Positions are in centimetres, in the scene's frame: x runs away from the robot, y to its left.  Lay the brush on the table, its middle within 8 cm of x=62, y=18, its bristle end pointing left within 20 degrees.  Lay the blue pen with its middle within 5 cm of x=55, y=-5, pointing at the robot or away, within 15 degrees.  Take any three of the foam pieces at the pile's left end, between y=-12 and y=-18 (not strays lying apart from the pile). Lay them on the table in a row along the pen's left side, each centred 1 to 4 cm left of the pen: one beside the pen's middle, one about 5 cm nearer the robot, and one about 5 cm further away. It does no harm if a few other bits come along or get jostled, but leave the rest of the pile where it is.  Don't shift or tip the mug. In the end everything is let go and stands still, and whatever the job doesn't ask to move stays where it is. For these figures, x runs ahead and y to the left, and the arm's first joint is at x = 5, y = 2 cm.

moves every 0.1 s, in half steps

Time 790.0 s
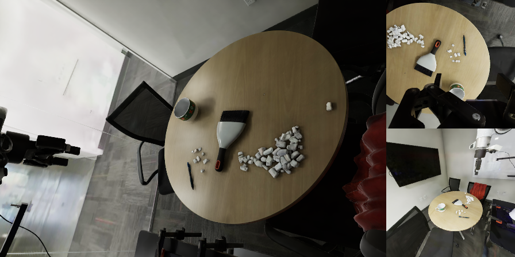C540 R341551308504600508401505490087e336481182

R506516505500502500474
R511534509500504500474
R525574522499510502478
R538610533499514502488
R551642543498520504500
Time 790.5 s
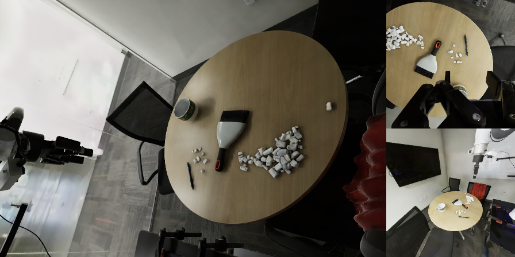C540 R343561311504600508400504493061e336480187

R557662548498522504500
R560670552497524503500
R560670552497524503500
R559668554497524501500
R559668554497522501500
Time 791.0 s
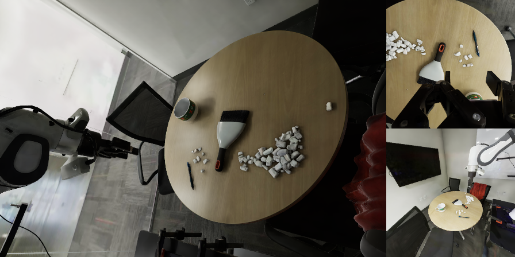C540 R353592319502600505400502507061e339478207

R559668554497522501500
R561668554497522501500
R562668557497524501500
R562666562497524501500
R562666566497524501500
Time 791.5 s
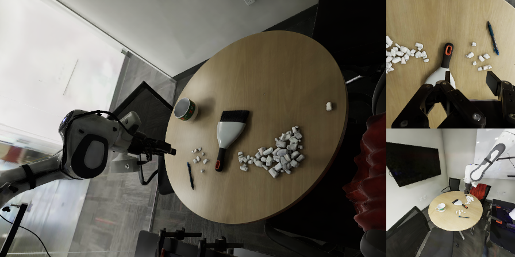C540 R363623327502600503402501520061e344484235

R560668570497524503500
R560670570497524503500
R561674572497524503500
R559664569497524501500
R556654565499522502500
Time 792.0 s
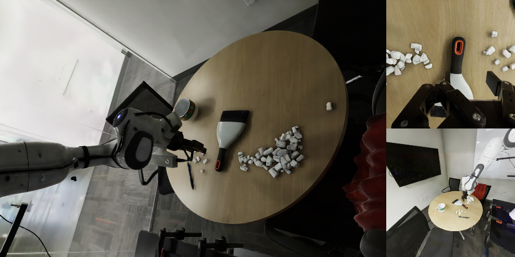C540 R373653336500600500405500533061e352500261

R543618555500518500500
R533582544500514500500
R520544533502510501500
R513516524502506501500
R508502517
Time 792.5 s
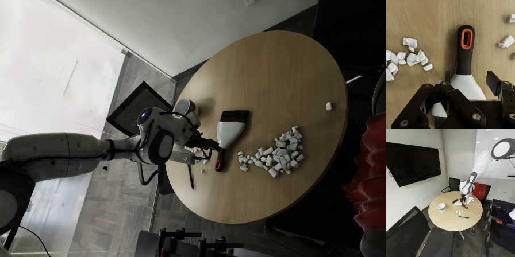C540 R377666341500600499407500537061e355512271

R507496510
R504498506
R503498503
hold
hold
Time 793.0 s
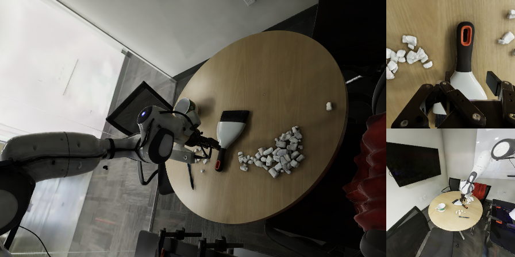C540 R378666342500600500408500539061e355513271

hold
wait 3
R498516499
R496530498
R496550498
R496566500
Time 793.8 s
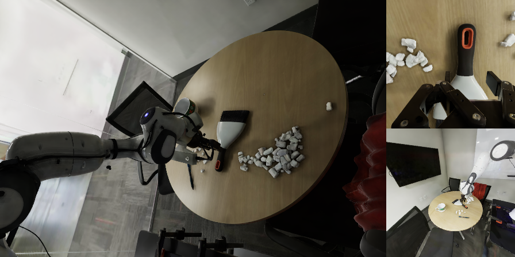C540 R378669341499600498408500539061e356515273

R496572505
R496574509
R497564512
R496554514
R498536514
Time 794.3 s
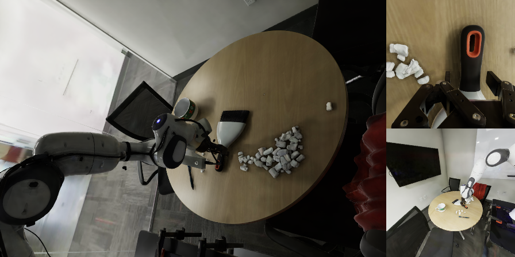C540 R377681340500600498408501539061e357523277

R498522514
R497510512
R497504512
R496500509
R497500507
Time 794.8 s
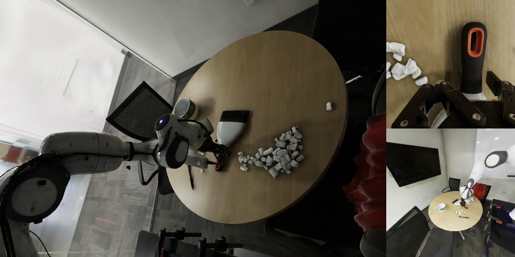C540 R378683341500600498408501539061e357526278

R495500506
R496502505
hold
hold
R501500498500500500460
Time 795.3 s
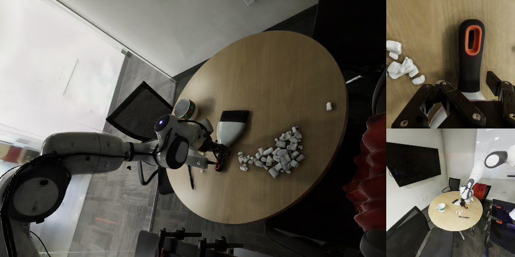C540 R377684342500600500408500539059e357526278

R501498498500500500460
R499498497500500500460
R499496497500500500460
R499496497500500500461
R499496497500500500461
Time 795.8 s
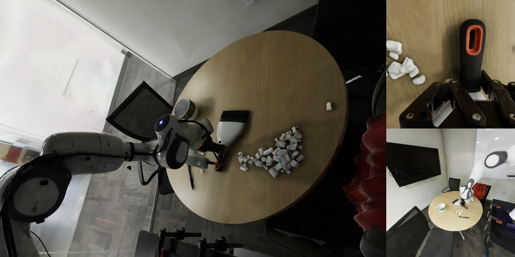C540 R377684342500600500408500539039e357526278

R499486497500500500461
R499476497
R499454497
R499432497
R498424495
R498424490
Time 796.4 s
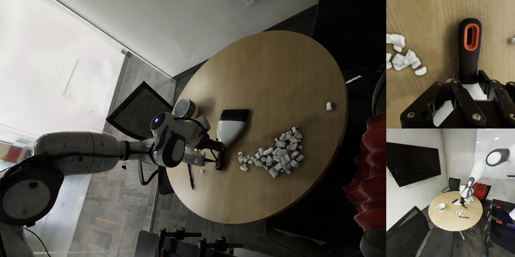C540 R378677344500600502408499539030e357522277

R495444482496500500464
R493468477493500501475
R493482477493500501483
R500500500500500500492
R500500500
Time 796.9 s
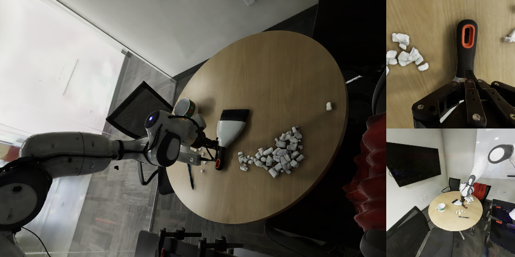C540 R378673344500600503408499540000e356518275

hold
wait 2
R499500497497500501540
R499500497496498500540
R498500495496498500540
R496500494493498501540
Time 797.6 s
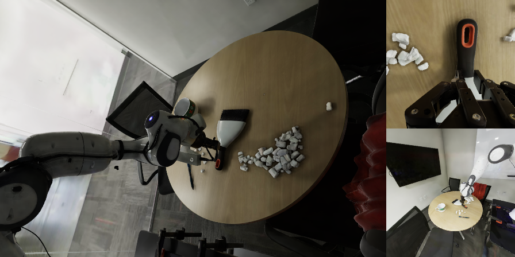C540 R378673344500600503408499540026e356518275

R496506494493498501540
R496514494493498501530
R497530497494498499522
R499546497494498499512
R499554502
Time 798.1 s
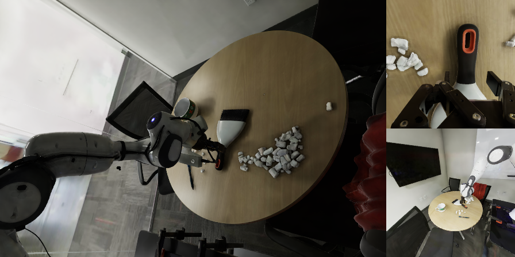C540 R377676342500600501408499540062e357520275

R501554507
R503544512
R504532515
R504520515
R504510515
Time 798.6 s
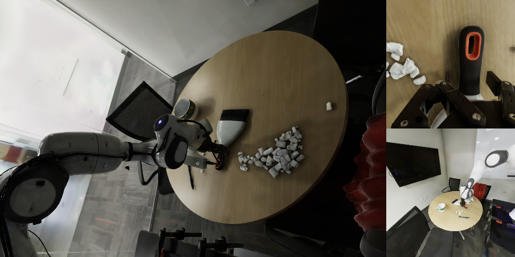C540 R377683341499600499408500539061e357525278

R502506514
R503504512
R502506510
R502506505
R504504502
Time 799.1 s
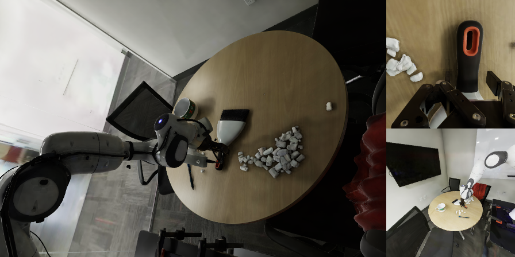C540 R376683343499600500408500539061e357526278

R505502498
R505500498500500500460
R506498496500500500460
R503498497500500500460
R503496497500500500460
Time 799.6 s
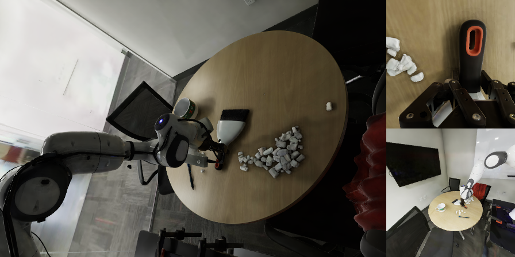C540 R377684343500600500408500539039e357526279

R501496498500500500461
R501496498500500500461
R501486498500500500461
R501474498
R501452498
R499432497
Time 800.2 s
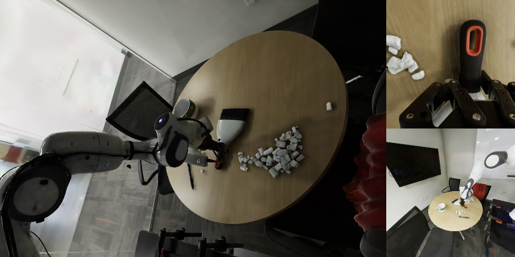C540 R378682344500600501408500539039e357526278

R496424494
R493424486
R492442479
R491460476
R491474476
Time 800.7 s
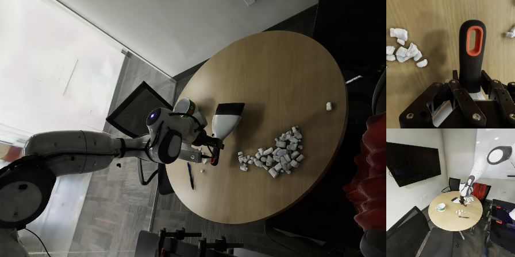C540 R378674345500600502408499539039e356520275

R490482478
R494484484
R495488491
R499492497
hold
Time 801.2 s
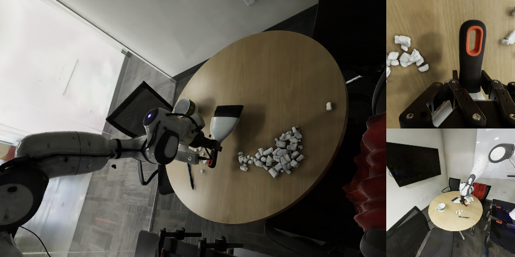C540 R377672343500600500408500539039e356517274

hold
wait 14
R500500504
R500500504
hold
hold
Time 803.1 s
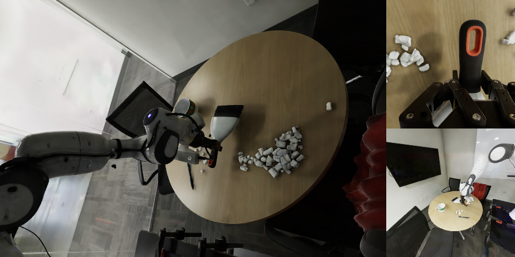C540 R377672343500600500408500539039e355517274

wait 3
R500482500
R500466500
R500428500
R500392496
R489374495498490499490
R480372491497480501490
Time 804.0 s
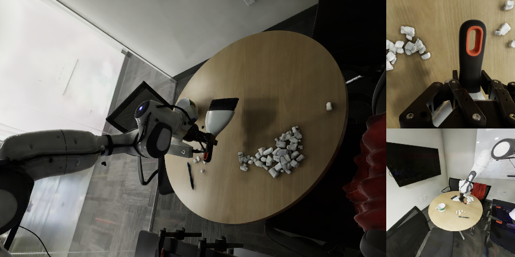C540 R378661347500600501407500537039e354512271

R459404492497458501490
R444438498497438501490
R428470509497418501490
R417488517497406503490
R414492524497400503490
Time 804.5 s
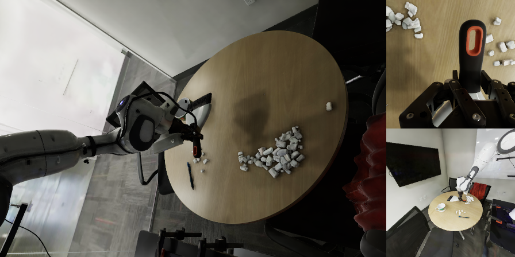C540 R367651350501600500400501496039e352506267

R417492537498396504490
R422494546498394504490
R425498549498394504490
R426502550498394504490
R426502552498394504490
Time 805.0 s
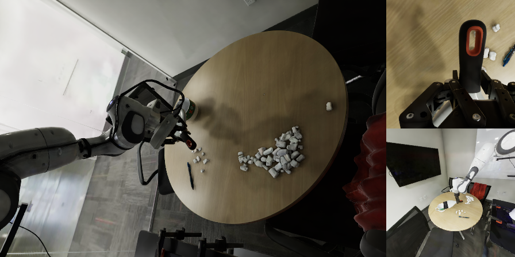C540 R351650358502600500424502435039e350509269

R425502553498394504490
R422502554498394504490
R425502553497398505490
R428502551497402505490
R440520545497416505490
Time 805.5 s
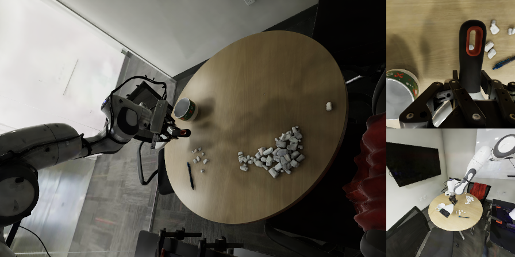C540 R337651366502600500478501402039e350515273

R451538539497430505490
R468566527497452505490
R480588519497468505490
R487604514500482504490
R489610515502488505490
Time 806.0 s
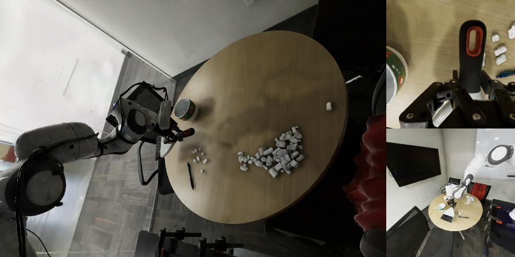C540 R333664368502600498502498400039e350525279

R490606517505492504490
R491600520505494504490
R493580521505494503490
R492564523505494503490
R493542521505496503490
